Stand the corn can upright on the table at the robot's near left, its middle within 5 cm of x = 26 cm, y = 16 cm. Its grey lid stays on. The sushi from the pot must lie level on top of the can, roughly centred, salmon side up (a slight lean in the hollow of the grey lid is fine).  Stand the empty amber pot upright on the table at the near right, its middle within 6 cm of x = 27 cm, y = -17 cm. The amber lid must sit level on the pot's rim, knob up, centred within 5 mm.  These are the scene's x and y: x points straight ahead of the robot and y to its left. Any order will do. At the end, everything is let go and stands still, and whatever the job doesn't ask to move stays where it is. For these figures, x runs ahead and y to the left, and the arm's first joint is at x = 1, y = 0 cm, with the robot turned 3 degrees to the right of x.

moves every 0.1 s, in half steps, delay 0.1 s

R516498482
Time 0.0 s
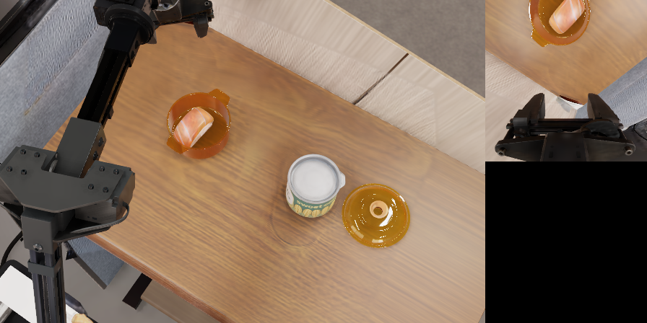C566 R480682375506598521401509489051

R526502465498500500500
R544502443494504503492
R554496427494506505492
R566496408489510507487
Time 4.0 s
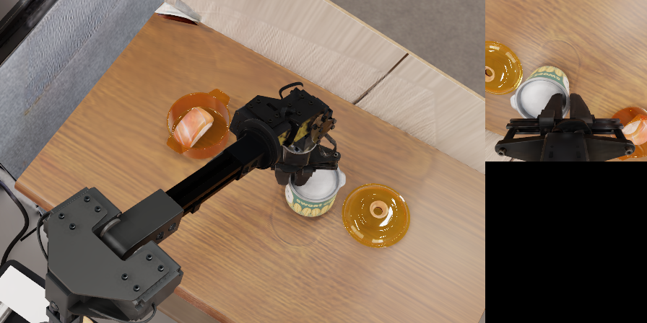C566 R515696331500600499400500504008

R498490498
R498494498
R498496498
R498496498
R498496498
R498496498
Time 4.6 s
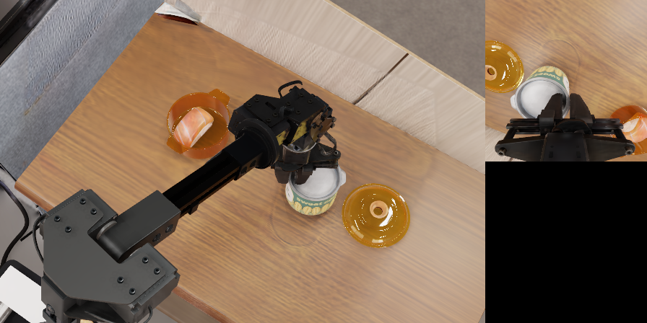C566 R515695331500600499400500504008

hold
hold
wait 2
R471500491496500504493
R442500482493500507493
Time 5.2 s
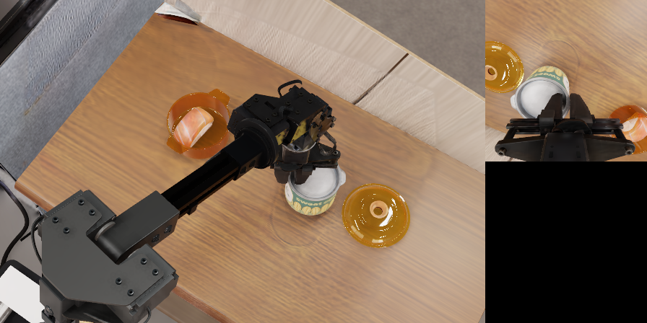C566 R515694330500600499400500504008

R419494481498500502493
R404490489504498496493
R387488495506496495493
R373490498506494495493
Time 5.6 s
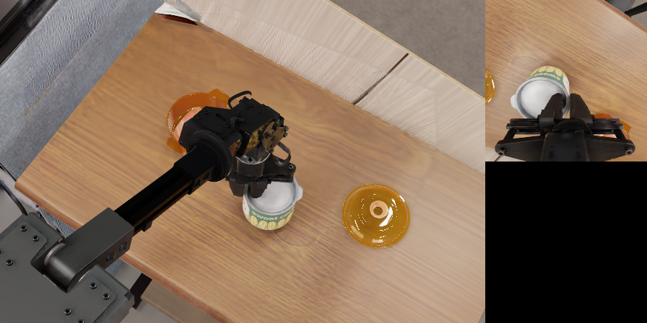C566 R497693326498600497400498508008

R364494507504494498493
R363496517504492498493
R367500537504490498493
R371504551504488500493
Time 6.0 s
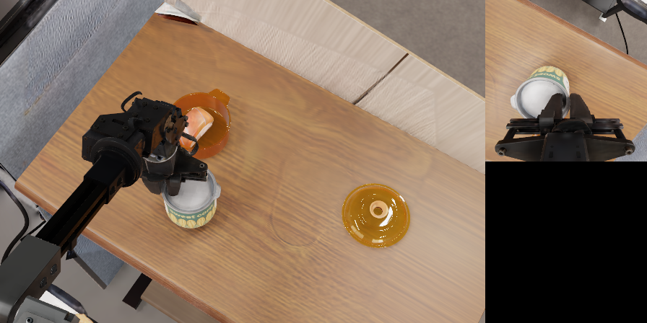C566 R474693327499600498400499510008

R383512549502488500493
R396514546502490500493
R421524535500492500493
R445526528500494498493
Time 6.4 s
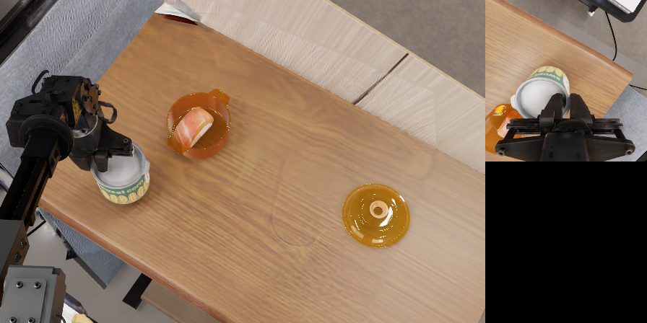C566 R452694336499600500400499506008

R471532511
R488534497498496500493
R497522494
R498512498
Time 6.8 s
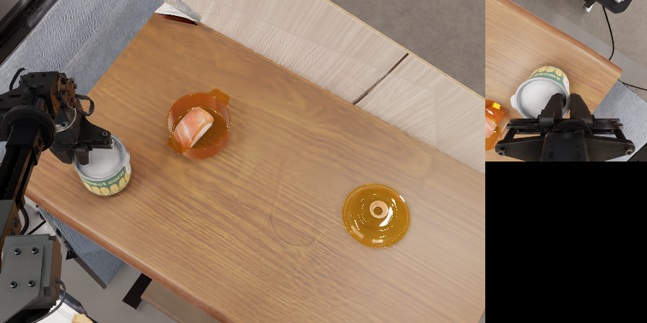C566 R449697338499600500400499505008

R498508502
R500508500
R500506500
R498506500
R498504502
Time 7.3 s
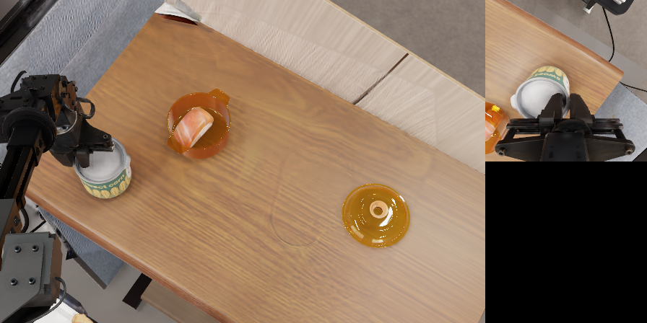C566 R449698338499600500400499505008

hold
hold
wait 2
R500500500500500500515
R500500500500500500515
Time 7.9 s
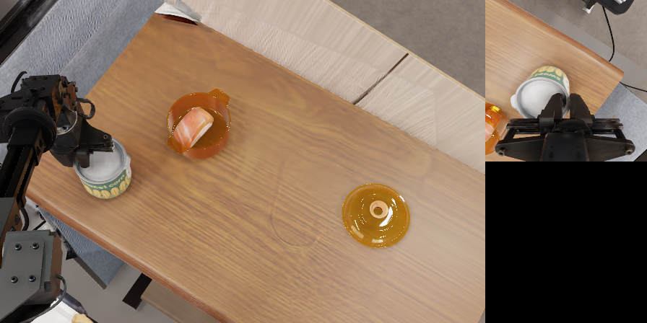C566 R449698338499600500400499505011

R500502498500500500510
hold
hold
hold
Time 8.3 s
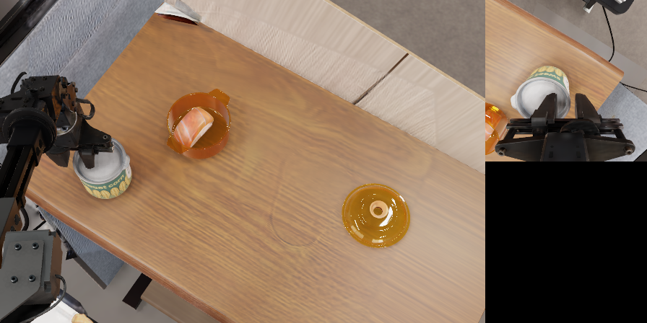C566 R449698338499600500400499505021

R501468508504500500500
R500438514508500501500
R528456513502502500500
R556480518500504498500
R589494518496512498500
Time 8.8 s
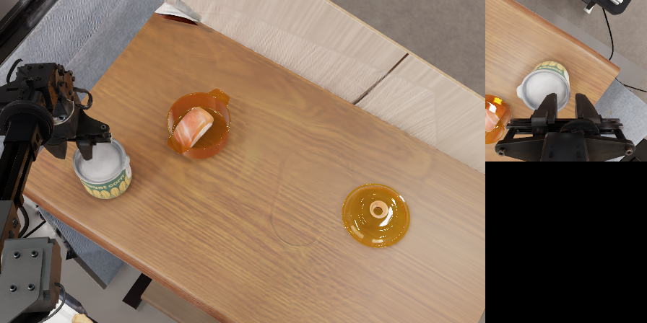C566 R451693339499600500400499504021

R613492523498520498500
R626494528500526502500
R630500528498528504500
R630508526498530502500
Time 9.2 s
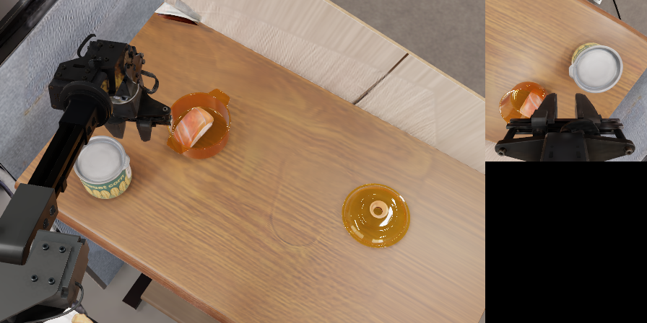C566 R473691345501600501401500515021

R627514522498526500500
R603522517498520502500
R582528513498516502500
R544540501496508502500
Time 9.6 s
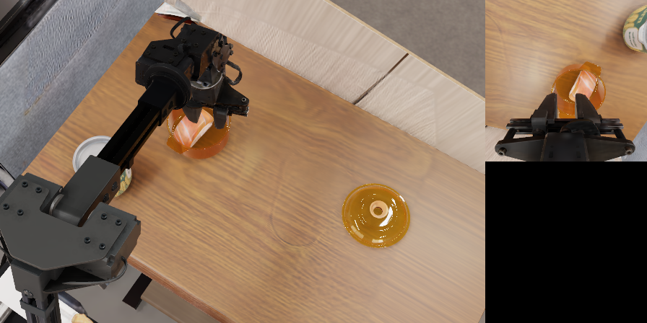C566 R493694350502600501404501528021

R515548494494504503500
R504530496
R502510498
hold
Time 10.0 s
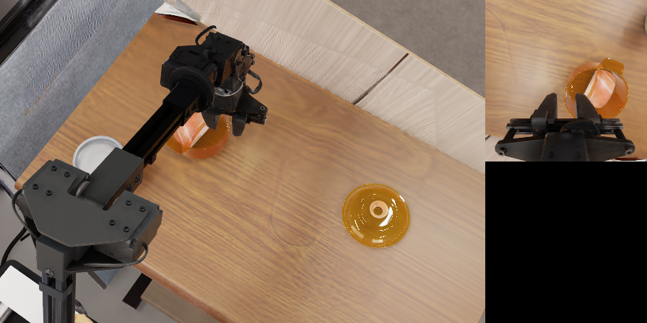C566 R495699350501600499404501529021

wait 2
R500512500
R500524500502500502500
R500528498
R502528498
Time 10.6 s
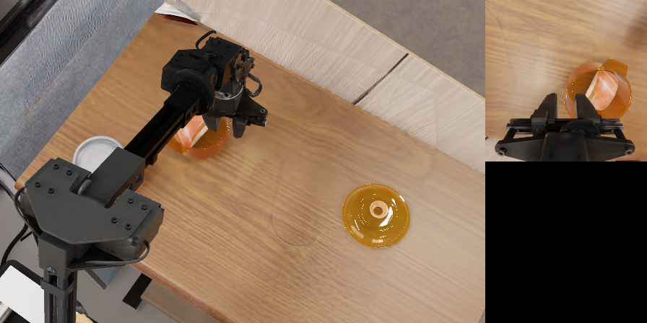C566 R496702350501600500404501529021

R502522500
R502516498
R502510500500502502495
R500504500500502502495
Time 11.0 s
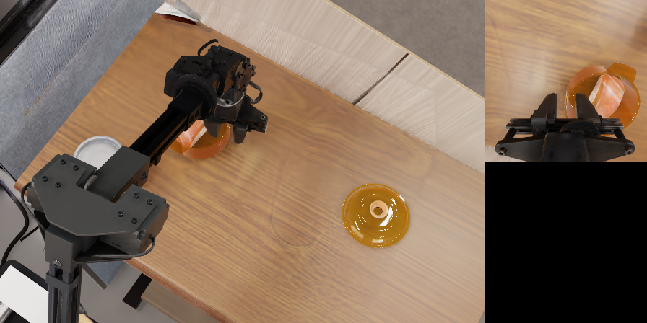C566 R496705350501600500404501529020

R500500500500502502490
R502500500500502500492
R502500500500500500494
R502500500500502502495
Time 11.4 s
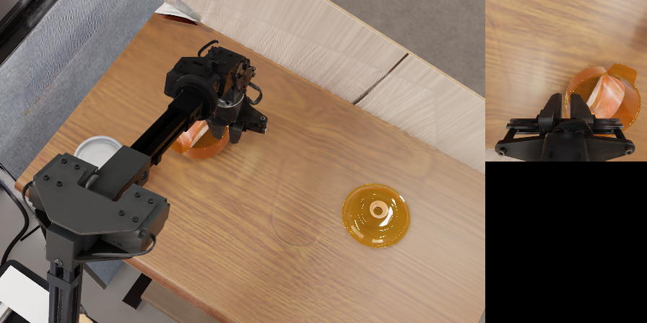C566 R496705350501600499404501529007

R500500500500502502495
R502502500500500500495
R502500498
hold
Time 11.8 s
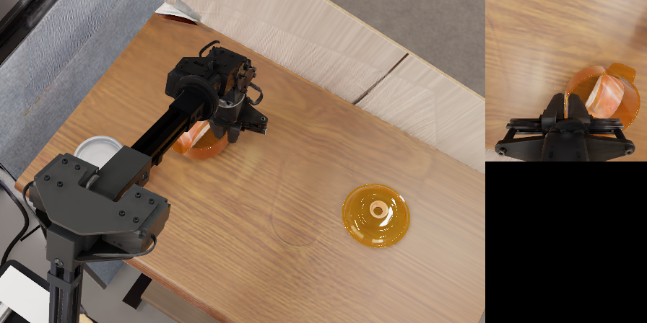C566 R496705350500600500404500529004

R505472508504500498505
R508442515509500495500
R503454506504500498500
R498474500
R500482498
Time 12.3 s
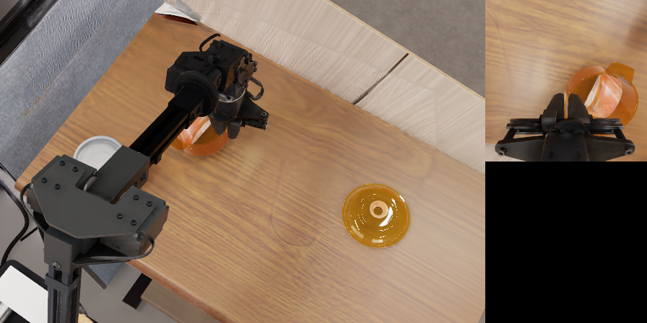C566 R496702350500600499404500529004

R498488500
R498492500
R498492500
R498492500
R498490500
R500494500
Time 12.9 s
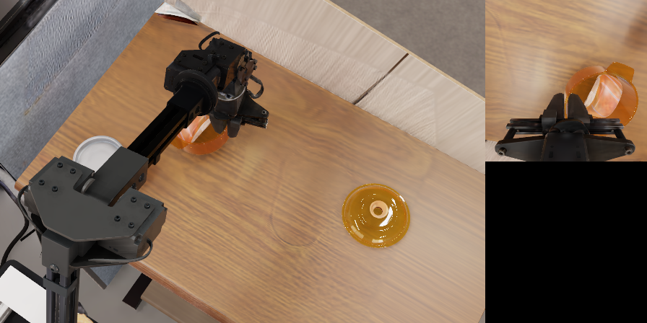C566 R496701350500600500404500529004

hold
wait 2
R505498477496500502490
R507500455492500505496
R533494434498500500497
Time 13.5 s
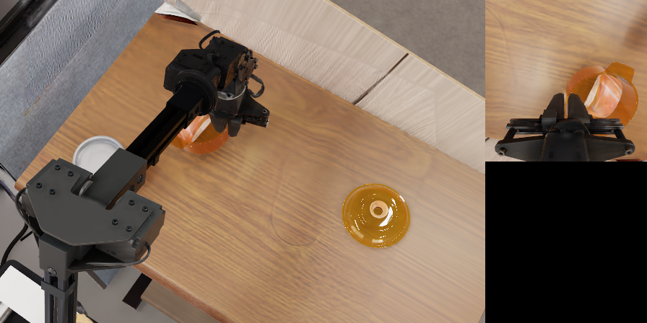C566 R496700349500600499404500529004

R553494418504502498497
R567492402506504497497
R576492391504506498497
R576494385502508498497
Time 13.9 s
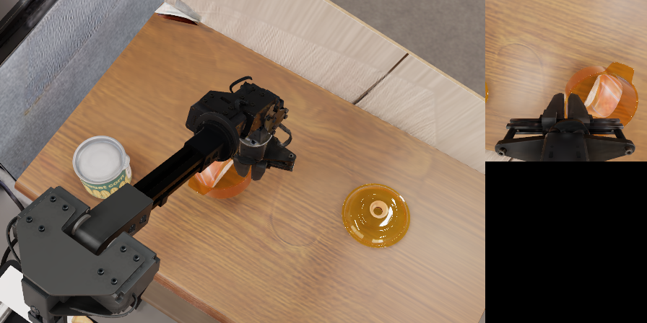C566 R507699329499600498403499526004

R576498385502508498497
R574502385502508498497
R574502385502508498497
R571510399502510500497
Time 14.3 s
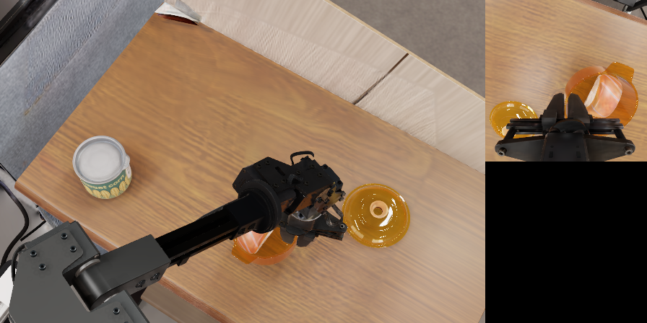C566 R518699310499600498403499526004

R569518414502508500497
R551526434502506500497
R534528448502508500497
R513530470500504502497
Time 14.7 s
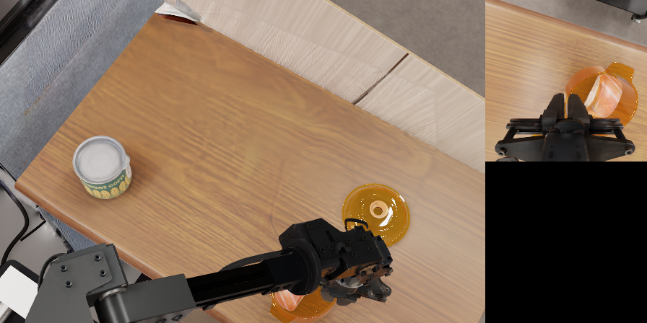C566 R529701293500600499404500528004

R496534486
R494524497
R496514498
R500508500
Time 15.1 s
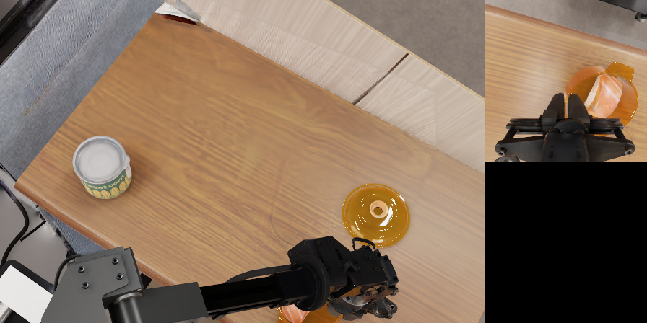C566 R530703292501600499404501529004

R500506502
R500506500
R498508500
R500504500
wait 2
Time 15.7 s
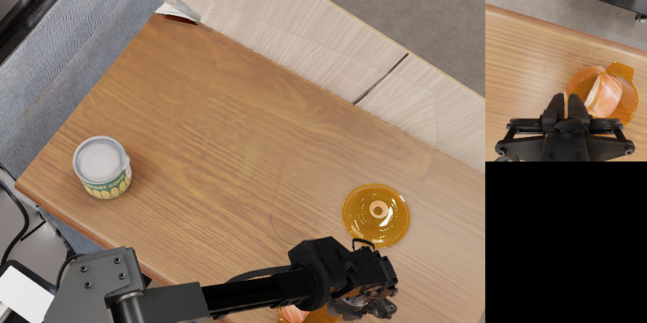C566 R530704292500600499404501529004

hold
hold
R500502500500500502516
R500500500500500502516
R500500500500502500511
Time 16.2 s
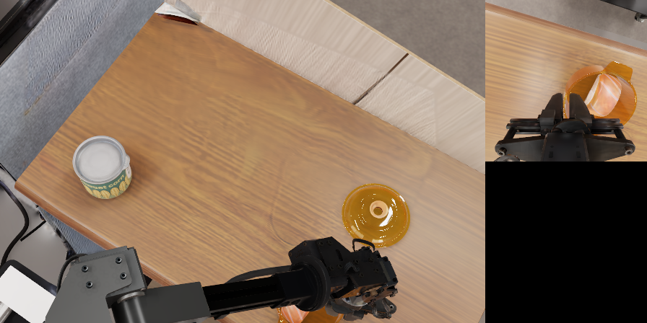C566 R530704292500600500404500529012

hold
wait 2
R508466503502500496500
R517430506503500490500
R485444510502514496511
